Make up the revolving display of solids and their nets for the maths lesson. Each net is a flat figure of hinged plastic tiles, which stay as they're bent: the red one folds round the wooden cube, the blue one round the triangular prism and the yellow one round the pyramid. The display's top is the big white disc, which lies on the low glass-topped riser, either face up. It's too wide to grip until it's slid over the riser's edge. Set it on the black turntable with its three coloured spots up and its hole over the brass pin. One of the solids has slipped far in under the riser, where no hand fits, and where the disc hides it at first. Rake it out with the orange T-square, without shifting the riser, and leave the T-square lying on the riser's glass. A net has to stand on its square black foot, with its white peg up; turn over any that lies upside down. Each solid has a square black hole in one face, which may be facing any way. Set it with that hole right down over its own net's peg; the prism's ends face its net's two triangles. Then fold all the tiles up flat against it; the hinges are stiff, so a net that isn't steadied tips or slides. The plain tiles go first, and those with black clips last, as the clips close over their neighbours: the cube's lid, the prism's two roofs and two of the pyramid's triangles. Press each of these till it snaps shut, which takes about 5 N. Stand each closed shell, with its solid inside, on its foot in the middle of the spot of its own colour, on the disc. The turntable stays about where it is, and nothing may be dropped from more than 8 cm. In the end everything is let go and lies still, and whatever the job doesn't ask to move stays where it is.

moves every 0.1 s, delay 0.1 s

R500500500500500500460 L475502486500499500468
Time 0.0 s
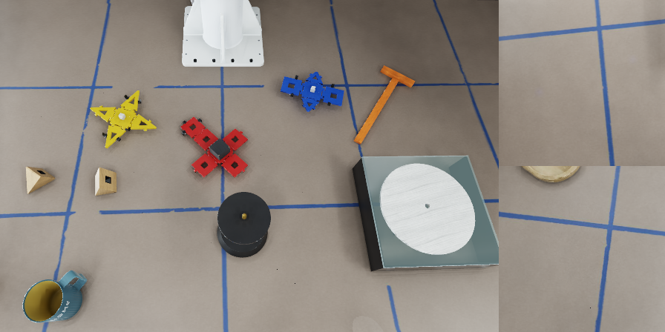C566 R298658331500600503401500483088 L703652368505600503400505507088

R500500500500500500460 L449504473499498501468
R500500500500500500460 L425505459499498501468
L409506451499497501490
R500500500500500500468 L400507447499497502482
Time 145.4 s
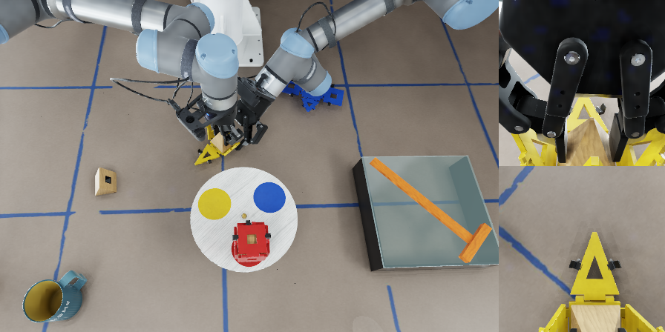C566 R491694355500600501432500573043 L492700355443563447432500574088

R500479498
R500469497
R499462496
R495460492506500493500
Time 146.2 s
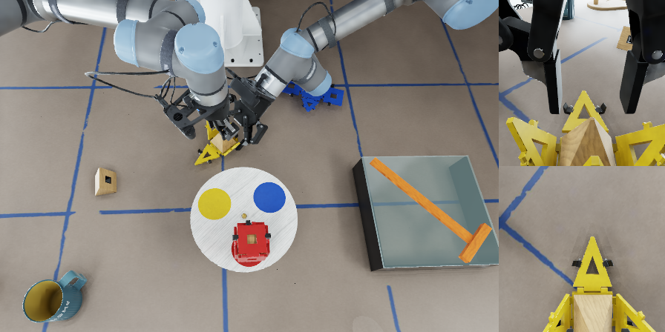C566 R489681353510599511432499573046 L492700355443563447432500573088

R481480482519500479500
R487487489511500488500
R492493494505500494500
R495497496502500497500
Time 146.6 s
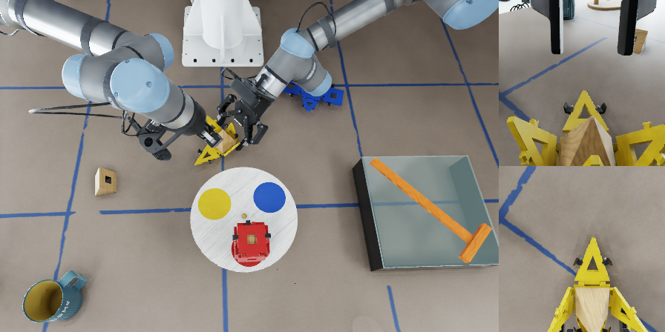C566 R485676349529591528432499573046 L492700355443563447432500573088

R497499497
R498500498
hold
hold
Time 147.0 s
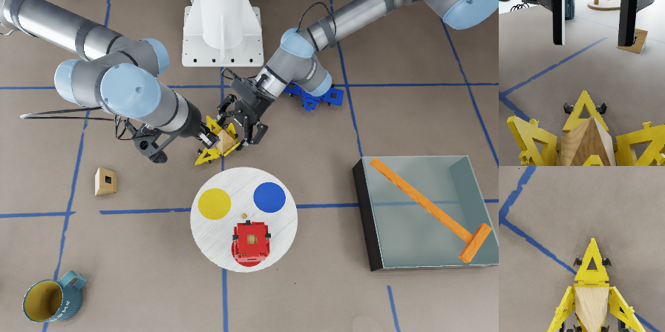C566 R484675348531590529432500573046 L492700355443563447432500573088

hold
R500501500500500501460 L500500500500500500460
R501501500500500501460 L500500500500500500460
R501500501500500501460 L500500500500500500460
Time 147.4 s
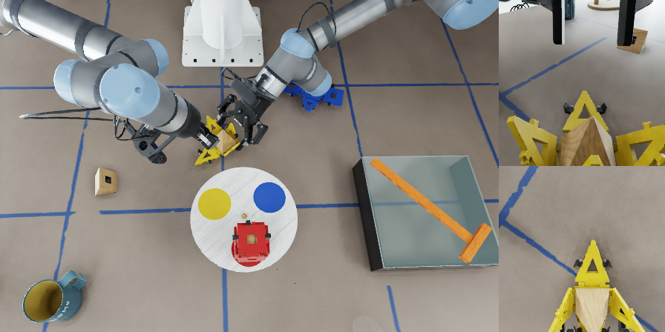C566 R483675347531590529432500573046 L492700355443563447432500573088

R502500501
R502499501500500500470 L500500500500500500460
R502499502500500499485 L500501500500500500460
R501499501500500499495 L500501501500500500460
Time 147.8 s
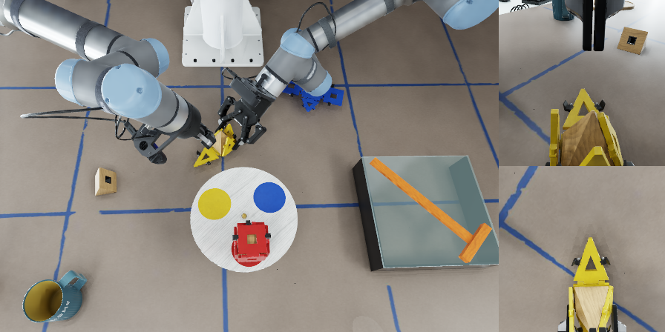C566 R483675347530591529432499573006 L492700355443563447432500573067

R501499501500500499494 L500501501500500500460
hold
hold
hold
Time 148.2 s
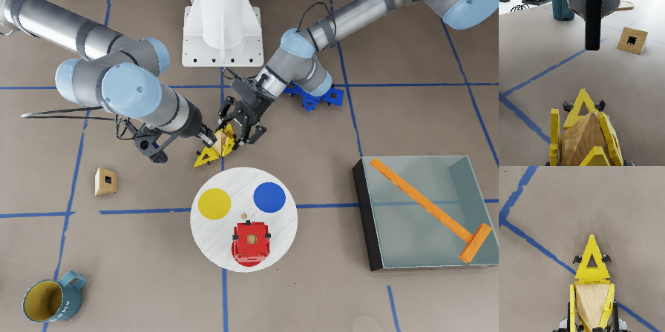C566 R484675348531591529432500573000 L492700355443563447432500573067

hold
R498501500
hold
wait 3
R488512487502499498500 L500501501500500500521
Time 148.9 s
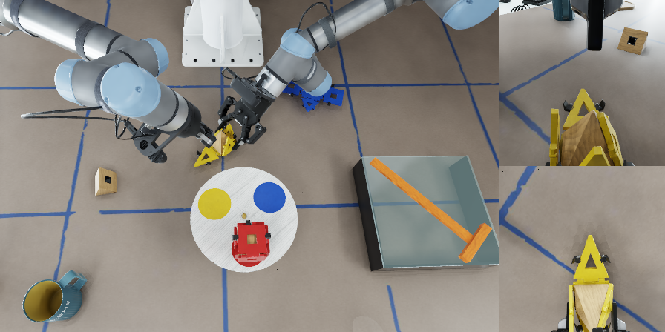C566 R484675348531590529432500573000 L492700355443563447432500573067

R476524475504498496500 L500501501500500500521
R465535463507497493500 L496495497511498488521
R469530467506498494500 L496493497513498486521
R465534464507498493500 L492485494525496474519
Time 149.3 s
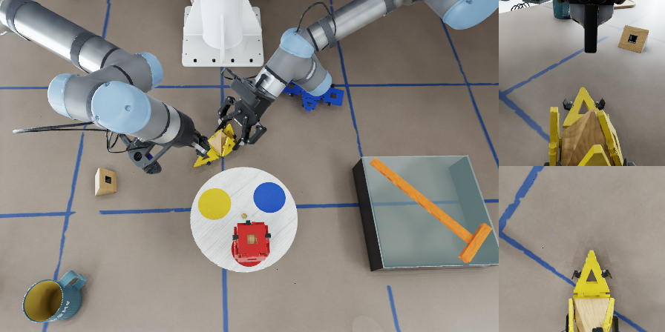C566 R479680343533589532431499572000 L492701355445565448432500573078

R462536461507498492500 L491480493534496465500
R457541457508497491500 L493480493543496457500
R469549468506498493500 L496482496536497464500
R483556482504498495500 L499484498527498474500
